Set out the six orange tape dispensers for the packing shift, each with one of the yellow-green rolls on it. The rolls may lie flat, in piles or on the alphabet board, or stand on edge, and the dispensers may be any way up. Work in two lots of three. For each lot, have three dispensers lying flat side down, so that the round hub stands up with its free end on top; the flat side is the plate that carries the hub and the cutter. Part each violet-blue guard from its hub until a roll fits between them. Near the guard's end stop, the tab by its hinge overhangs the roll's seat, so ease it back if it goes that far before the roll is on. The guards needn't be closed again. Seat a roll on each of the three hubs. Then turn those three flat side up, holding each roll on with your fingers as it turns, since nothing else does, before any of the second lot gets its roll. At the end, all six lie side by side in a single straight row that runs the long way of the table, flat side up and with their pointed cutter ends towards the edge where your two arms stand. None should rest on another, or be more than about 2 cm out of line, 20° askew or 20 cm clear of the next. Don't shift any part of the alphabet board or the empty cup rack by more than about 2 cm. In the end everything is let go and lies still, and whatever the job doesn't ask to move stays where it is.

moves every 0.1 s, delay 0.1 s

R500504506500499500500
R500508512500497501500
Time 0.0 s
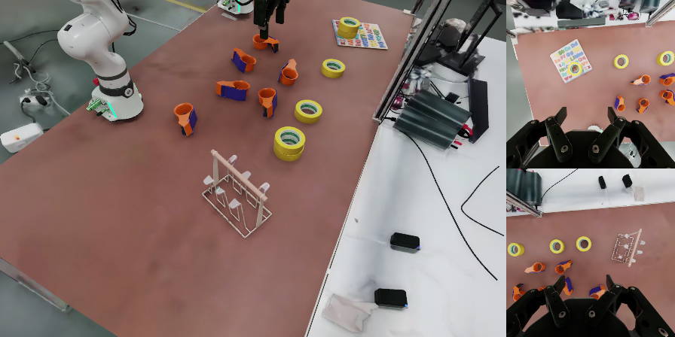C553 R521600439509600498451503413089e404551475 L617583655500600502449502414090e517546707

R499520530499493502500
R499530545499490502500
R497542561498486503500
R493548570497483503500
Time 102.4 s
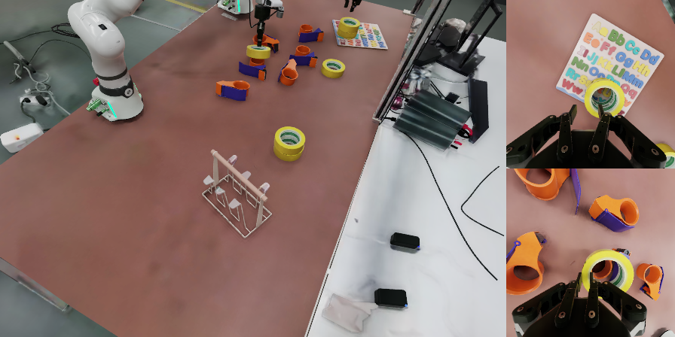C553 R522696591497596472491472404021e438600533 L653686683500600500542500409052e547565693

R498514503 L498532502
R498515503 L498533501
R498515502501499499490 L497531500501500501500
R499511501 L497523499
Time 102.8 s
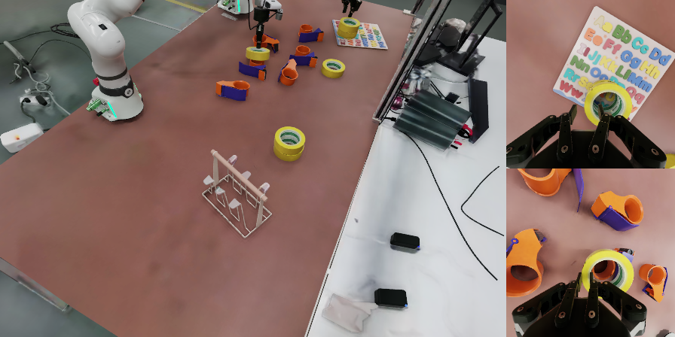C553 R521699592497596472492472404021e438602534 L653695684500600501543501410052e550568691

R499508501 L498516499
R498505497 L499507498
R498503495 L500502498
R498502493 L500499497
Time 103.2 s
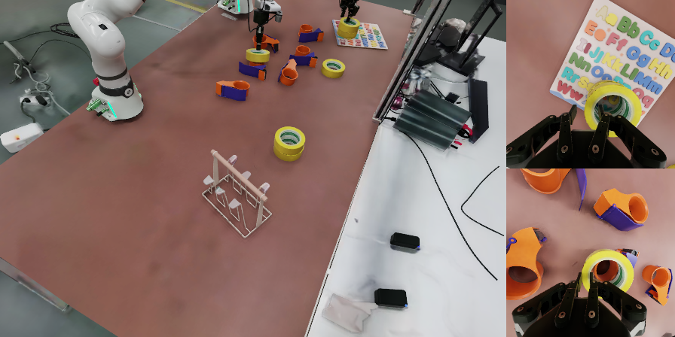C553 R521702593498596472492472404021e438603535 L653701685499600502543503410052e552571690

R497501491 L500499497
R497501489 L500499497499500500460
R496500488 L500499497499500500460
R496498487 L500499497499500500460
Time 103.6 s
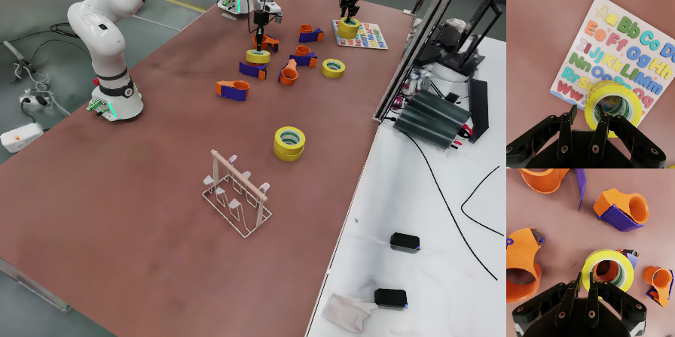C553 R522703592499596472492472404021e438603534 L653701685499600502543503410042e552571690

R495497486 L500499497499501500467
R494496486503500500490 L499499499499500501478
R493496487505499500490 L499499499500500501479
R492496487507499500490 L498492499500500501479
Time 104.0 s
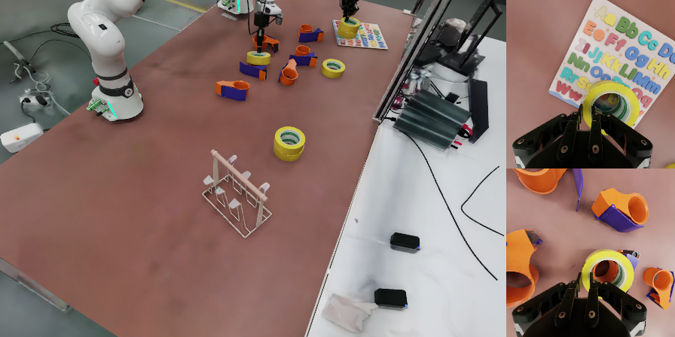C553 R523704591499596473492473404021e438601534 L653701684499600502543502410022e553571690

R490497487508499501490 L498486499
R488497487508499502490 L496469499
R486497488509499502490 L494453499499501501490
R485497490509499503490 L479450500498505501490
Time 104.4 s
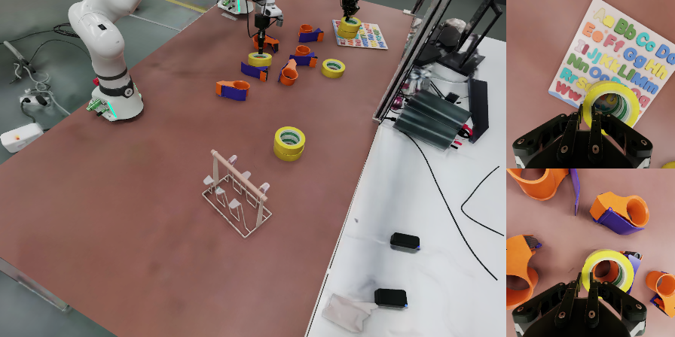C553 R524704589502597477491478403021e438597531 L654699684499600501543501410022e552570691

R484496491510499503490 L465452502497508501490
R483496493510499504490 L439467504494515501490
R483495494510499504490 L417481504492519501490
R483495494510499504490 L401491502490523500490
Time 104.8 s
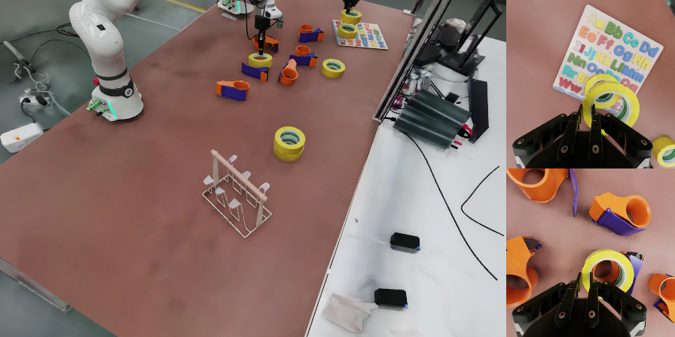C553 R525704587503598483491483402021e438593528 L648688683499600495535496406022e545562695

R483494495511500504490 L394494498488524499490
R483493496509500504490 L392493496486524497490
R483493496507500504490 L394491496485524496490
R483492498506499503490 L407492497487521495490
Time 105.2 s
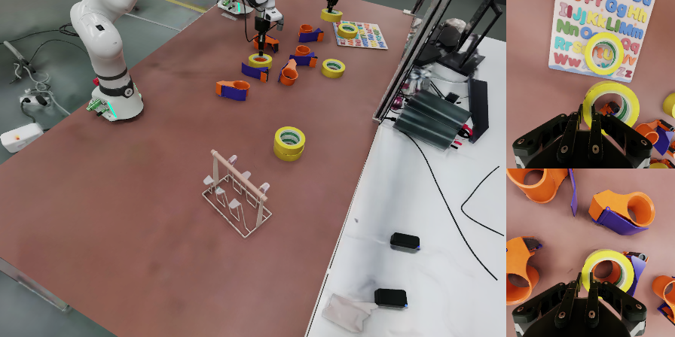C553 R525705586503599488492488401021e438590526 L621690683497599485510485402022e531552704

R483493499506499503490 L419493498488517495490
R483493499505499503490 L443503498492512496490
R484493499505500503490 L461513497494508497490
R484493499505500503490 L478517497497504498490
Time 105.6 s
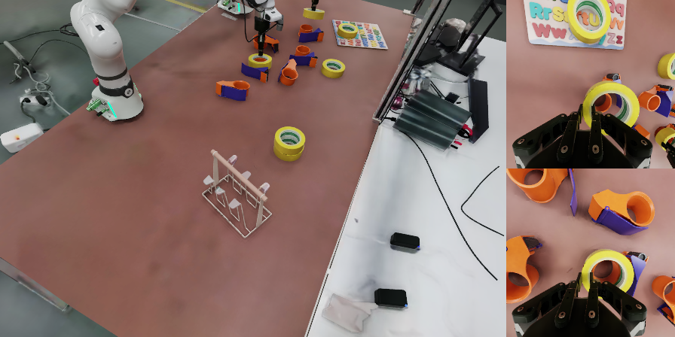C553 R524705586503599488492489401021e438589526 L600691683496597474493474404022e519546711

R484493499505500503490 L488517497
R484493499505500503490 L494511498
R485493499505500504490 L497507497
R485493499505500504490 L498502497
